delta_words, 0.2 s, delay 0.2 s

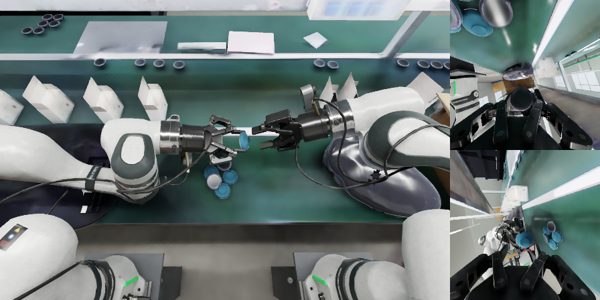R 92 496 294, -91 41 -2, 41 90 -12, 71. L 51 521 299, 96 25 9, -2 -27 96, 53. Camera 704, 0 89 46, 100 0 0

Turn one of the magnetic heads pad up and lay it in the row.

R right 1 down 2 near 2 tipaway 0 close 1 L left 42 down 33 away 56 tipaway 33 cw 20 tipleft 10 close 40
